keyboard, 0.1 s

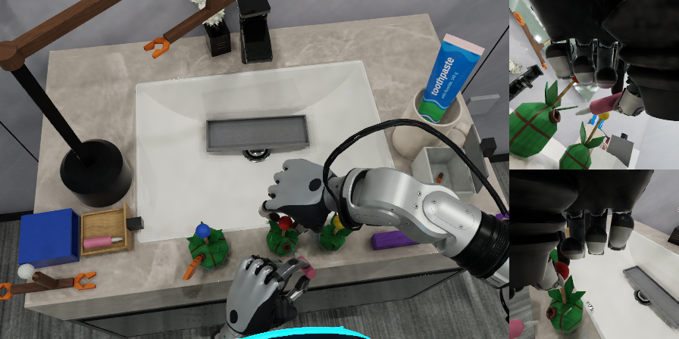R 43 567 196, -4 100 -7, 90 0 -44, 18, tips -8 -82 147, -10 -115 145, 6 -80 107, 19 -83 99, 33 -86 91. L 72 583 132, 88 13 45, -20 -78 60, 13, tips -4 81 144, -7 110 143, 7 78 106, 19 80 98, 33 85 91. Camera 669, 0 90 44, 100 0 0

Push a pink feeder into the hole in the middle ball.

R> q1 x17 L> w1 x13
